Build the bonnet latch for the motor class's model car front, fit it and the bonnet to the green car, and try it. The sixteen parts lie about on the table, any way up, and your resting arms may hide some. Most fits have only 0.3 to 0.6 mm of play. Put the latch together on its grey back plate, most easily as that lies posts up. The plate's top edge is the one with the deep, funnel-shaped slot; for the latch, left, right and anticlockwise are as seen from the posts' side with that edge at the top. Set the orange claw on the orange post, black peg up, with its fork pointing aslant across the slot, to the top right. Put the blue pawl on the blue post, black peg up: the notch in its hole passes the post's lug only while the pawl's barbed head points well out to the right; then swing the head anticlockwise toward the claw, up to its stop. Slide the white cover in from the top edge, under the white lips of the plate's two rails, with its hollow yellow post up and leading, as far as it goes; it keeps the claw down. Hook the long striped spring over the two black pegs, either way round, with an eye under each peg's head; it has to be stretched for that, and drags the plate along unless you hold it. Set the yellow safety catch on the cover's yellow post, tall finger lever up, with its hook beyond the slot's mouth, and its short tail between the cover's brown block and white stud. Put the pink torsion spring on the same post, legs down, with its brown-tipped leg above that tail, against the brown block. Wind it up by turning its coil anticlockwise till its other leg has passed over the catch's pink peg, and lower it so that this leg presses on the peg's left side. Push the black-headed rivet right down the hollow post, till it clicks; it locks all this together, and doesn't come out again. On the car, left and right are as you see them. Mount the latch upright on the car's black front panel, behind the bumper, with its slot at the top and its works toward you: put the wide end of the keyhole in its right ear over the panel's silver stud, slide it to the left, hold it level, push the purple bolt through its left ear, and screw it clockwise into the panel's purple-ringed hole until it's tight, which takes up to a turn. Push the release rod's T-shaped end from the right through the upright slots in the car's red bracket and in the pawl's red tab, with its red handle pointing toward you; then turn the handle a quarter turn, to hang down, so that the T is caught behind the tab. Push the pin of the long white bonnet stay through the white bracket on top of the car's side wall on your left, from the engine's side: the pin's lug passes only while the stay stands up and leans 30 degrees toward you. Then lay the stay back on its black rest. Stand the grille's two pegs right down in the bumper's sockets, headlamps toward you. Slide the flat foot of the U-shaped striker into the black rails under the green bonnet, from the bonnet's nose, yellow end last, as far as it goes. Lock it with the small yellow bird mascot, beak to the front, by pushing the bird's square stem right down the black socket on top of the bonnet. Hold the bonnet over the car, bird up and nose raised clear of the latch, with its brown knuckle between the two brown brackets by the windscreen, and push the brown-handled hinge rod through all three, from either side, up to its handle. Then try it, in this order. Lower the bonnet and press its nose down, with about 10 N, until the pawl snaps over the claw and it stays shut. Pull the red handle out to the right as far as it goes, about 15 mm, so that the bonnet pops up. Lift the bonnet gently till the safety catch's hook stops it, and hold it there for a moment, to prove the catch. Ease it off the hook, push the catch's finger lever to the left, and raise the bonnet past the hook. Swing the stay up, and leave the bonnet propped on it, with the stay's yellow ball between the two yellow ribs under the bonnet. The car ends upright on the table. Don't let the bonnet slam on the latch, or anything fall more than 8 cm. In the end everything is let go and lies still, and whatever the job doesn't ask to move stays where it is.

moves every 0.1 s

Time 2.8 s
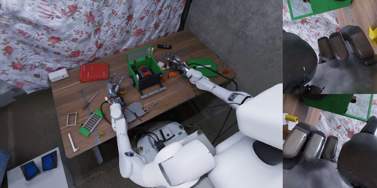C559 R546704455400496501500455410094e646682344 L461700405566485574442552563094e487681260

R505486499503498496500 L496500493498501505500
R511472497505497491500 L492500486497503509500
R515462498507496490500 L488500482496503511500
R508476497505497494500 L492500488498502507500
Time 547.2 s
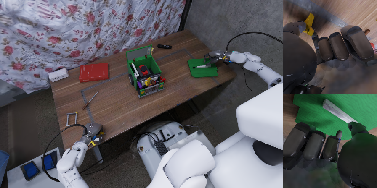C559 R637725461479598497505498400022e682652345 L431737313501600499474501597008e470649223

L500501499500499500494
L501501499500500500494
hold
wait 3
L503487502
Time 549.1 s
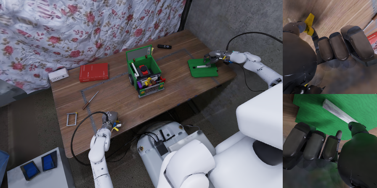C559 R637725461479598497505498400022e682652345 L458730332498600502464498593008e482657213

L524500516
L524499517502498500494
L526500520502496500494
L534500523501497499494
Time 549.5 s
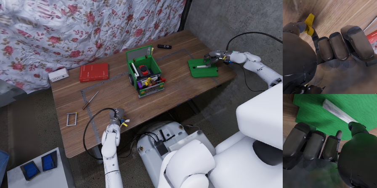C559 R637725461479598497505498400022e682652345 L468731339497600503460496591008e486662213

L525499517
L525498518502499500494
L527499520502497501494
L534499523502497500494
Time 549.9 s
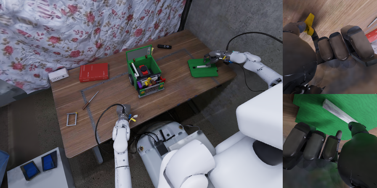C559 R637725461479598497505498400022e682652345 L478731346496600504457495590008e490667216

L525499517
L525499518501499499494
L527499521501497500494
L535498524502497500494
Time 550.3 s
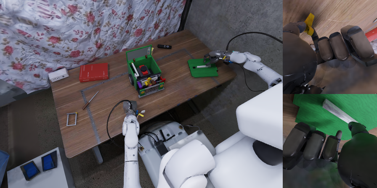C559 R637725461479598497505498400022e682652345 L488731353495600505453493588008e494673221

L527498517
L526499517502499499494e507511513
L525499520501497500494e509513516
L530499520501498499494
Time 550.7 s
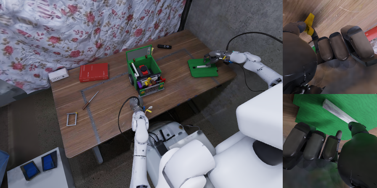C559 R637725461479598497505498400022e682652345 L498731359495600506450492586008e498679226

L526498518502499499494
L515499510
L510504507
L508508506500499500494
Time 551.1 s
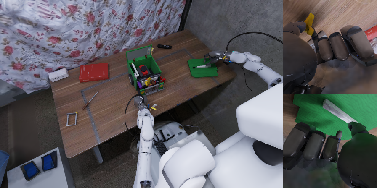C559 R637725461479598497505498400022e682652345 L503732363495600507449491586008e502682229

L509509506
L507507506501499500494
L505506505
L505505504
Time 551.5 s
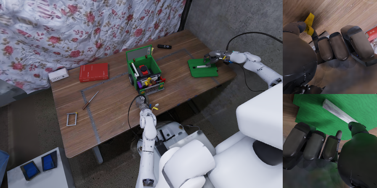C559 R637725461479598497505498400022e682652345 L506735365494600508449490585008e504683231

L504503503
L502504502
L501506502
L500505501
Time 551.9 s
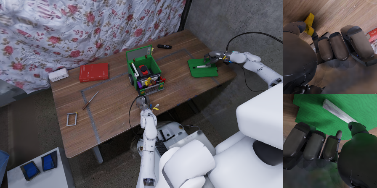C559 R637725461479598497505498400022e682652345 L507737365494600508449490585008e505684231

L500502501
hold
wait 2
L500501500499499500521
L500501500499499500521
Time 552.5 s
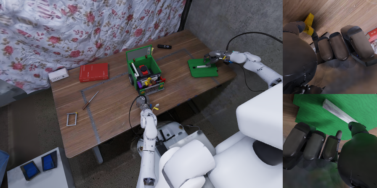C559 R637725461479598497505498400022e682652345 L506737366494600508448490585010e505684232

L501501500500500500514
hold
hold
hold
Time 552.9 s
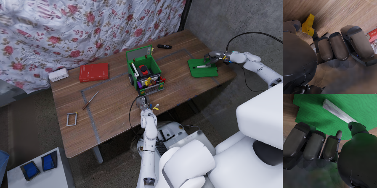C559 R637725461479598497505498400022e682652345 L507737366494600508448490585024e505684232

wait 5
L498486498
L497473496500499499500
L481478495503495499509
L468491493504492498509
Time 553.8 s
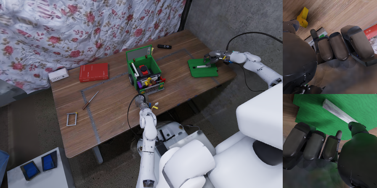C559 R637725461479598497505498400022e682652345 L505730365496599510446489584028e504683230

L461500489503491498500
L460501489503491498508
L460502488503491498507
L460503488504491498500
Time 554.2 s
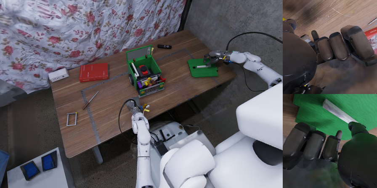C559 R637725461479598497505498400022e682652345 L489730361498599516435487575038e505681224

L474502492502494499500
L474502492501494498508
L468501492503493497508
L460502490504491498500
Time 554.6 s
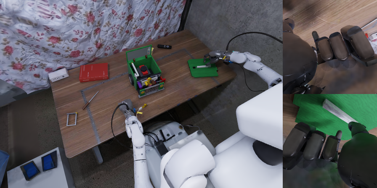C559 R637725461479598497505498400022e682652345 L477730358500598520428486568044e505679222

L475502493502494499500
L476501493502494498508
L469500492504493497508
L461502489504491498500
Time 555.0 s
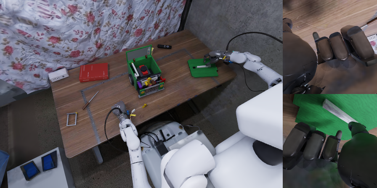C559 R637725461478598497505498400022e682652345 L467731356501597524422486561051e505679220

L475502492502494499500
L476501493502494498508e496498499
L468500492503493498508e496498500
L460501489503491498500
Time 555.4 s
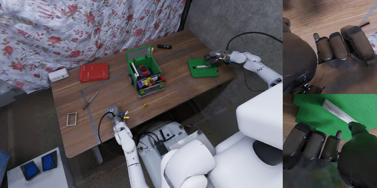C559 R637725461478598497505498400022e682652345 L456731352502596528416486553058e505678220

L475500494502494499500
L475500495503495499508
L468499493504493498508
L460500490504491497500
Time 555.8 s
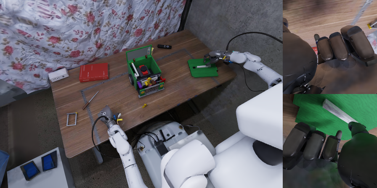C559 R637725461478598497505498400023e682652345 L445732350502595532412486545065e505679221

L475499495503494498500
L475499495502494499508
L469499493503493498508
L460499491504491498500
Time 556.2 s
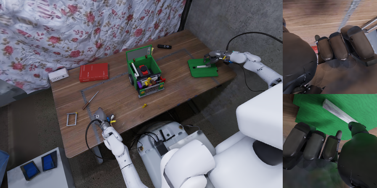C559 R637725461478598497505498400023e682652345 L434732347501593536408487536071e505680223

L474499494503494499500
L476499495503495498507
L470499493504493497507
L460498490504491498500
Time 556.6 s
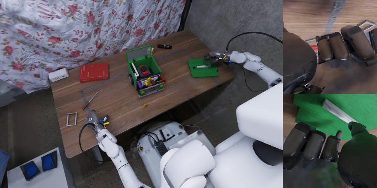C559 R637725461478598497505498400023e682652345 L423733344501592540404489527077e503681226

L475498495503494499500
L475499495503494499500
L469500493504493497500e491500508
L461499491505491497500e488499510
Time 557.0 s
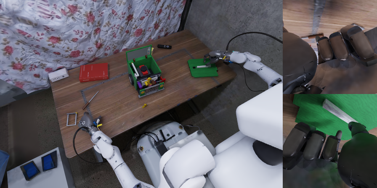C559 R637725461478598497505498400023e682652345 L412733342500589545402491517078e501681229

L474497495503495499500
L475498494502495499500
L468499493503493498500
L461498491504491498500
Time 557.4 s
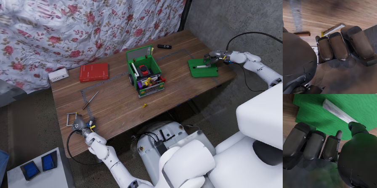C559 R637725461478598497505498400023e682652345 L401734339498588548401494508078e498681233

L475496495503494499500
L475497495503494499500
L468499493504493498500
L464499492504492497500
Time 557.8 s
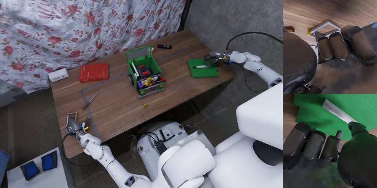C559 R637725461478598497505498400023e682652345 L390734336496586552400496499078e495681237

L475497495503495499500
L479496496503496499500
L480498495502495499500
L480497495502495499500
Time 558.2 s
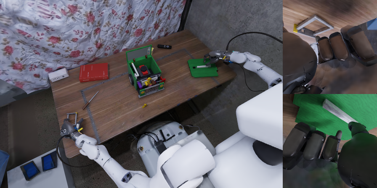C559 R637725461478598497505498400023e682652345 L382734335495584554400498493078e492681241

L484496497502496499500
L486497497502497500500
L488497498
L490498498501498499500
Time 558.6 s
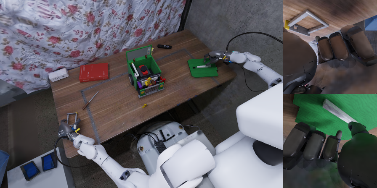C559 R637725461479598497505498400023e682652345 L378734334493583555401499489078e491681244

L490497498
L490497498501498500500
L490498497501498500500
L493498499
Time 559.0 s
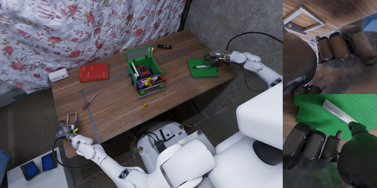C559 R637725461479598497505498400023e682652345 L375734333493583556401500487078e489680245

L496497499
L498496500
L498497500
L498498499
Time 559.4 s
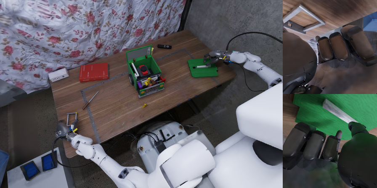C559 R637725461479598497505498400023e682652345 L375734333493583556401500487078e489680245

L498498499
L498498499
L498498499
L498499499
L498499499
L498499499
L498498500
L498498500
L499498500
L498496502494500499500
L498494504487500499500
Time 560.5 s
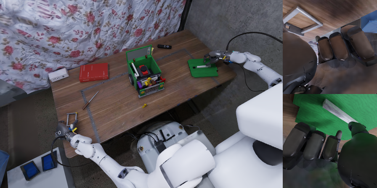C559 R637725461479598497505498400023e682652345 L374735332494585553401501486078e489680245

L498490508484501500500
L499491510484502499500
L499493508491502499500
L499495506
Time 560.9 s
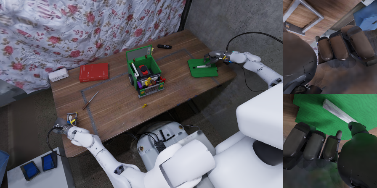C559 R637725461479598497505498400023e682652345 L374731335495593535401500488078e483677248

L500500501
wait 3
L500506503
L500511504
L502513505
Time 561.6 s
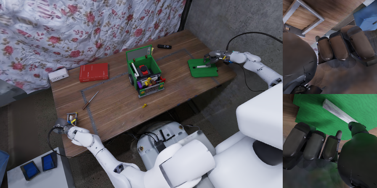C559 R637725461479598497505498400023e682652345 L373734335495594535401499488078e483677249

L502512505
L502509504
L501505503
L501505503
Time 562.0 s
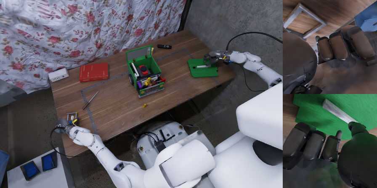C559 R637725461479598497505498400023e682652345 L374737336495594535401500488078e483677251

L501507504
L501508504
L501507503
L501504502
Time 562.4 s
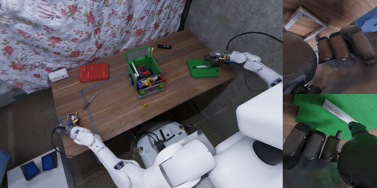C559 R637725461479598497505498400023e682652345 L373739337495594535401500488078e483677252

L501502502
L501501502500500500460
L501501502500500500460
L501501501500500500460
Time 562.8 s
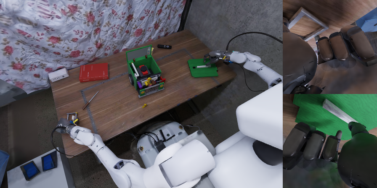C559 R637725461479598497505498400023e682652345 L373739337495594535401500488063e483677252

L501501501500500500460
L501501500500500500460
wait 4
R500502500 L501495500
R500503500 L501490500
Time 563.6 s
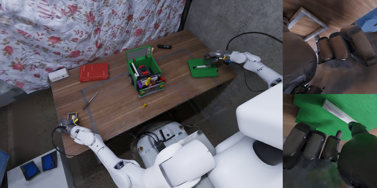C559 R637726461479598497505498400023e682652345 L374739338496594535401500488063e483677252

R499502500 L500487500
R498501500 L498488499
R499501500 L497490499
R499502500 L498491498
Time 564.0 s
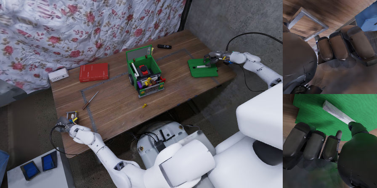C559 R637726460479598497505498400023e682653345 L374735338496594535401500488063e483677251

R499502500 L498491498
R498502500 L498490498
L497493499
L497496499
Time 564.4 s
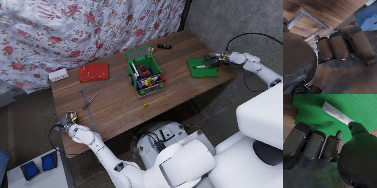C559 R637727460479598497505498400023e682653345 L374733338496594535401500488063e483677250

L498498498
L498497499
L498497499
L498498499
L498498499
L498498499
L498498499
L498498499
L498498499
L499499499
hold
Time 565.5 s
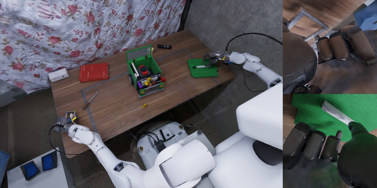C559 R637727460479598497505498400023e682653345 L374732338496594535401500488063e483677250

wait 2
R499506500500501500500
R497511499
R497512498
R497509499500501500500
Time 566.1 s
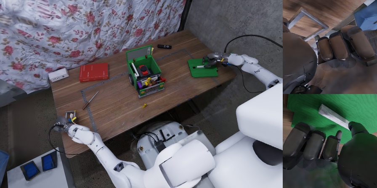C559 R636730460479598498505498400023e681655345 L374732338495594535401500488063e483677250

R498507501
R498508500
R498508500
R498507500
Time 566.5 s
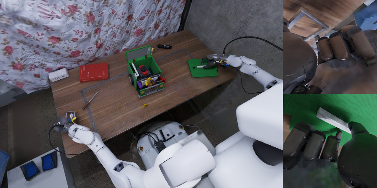C559 R635734460479598498504499400023e680656345 L374732338496594535401500488063e483677250

R499505500
hold
hold
R499499500500501500476
